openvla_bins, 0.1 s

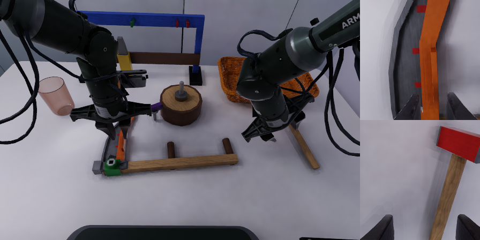R 254 26 486, 57 45 69, 78 -57 -27, 49. L -146 31 469, -3 68 73, 99 -7 10, 21. Camera 439, 3 -65 -76

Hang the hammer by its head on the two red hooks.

129 127 128 129 131 129 129 128 128 128 128 128 128 56
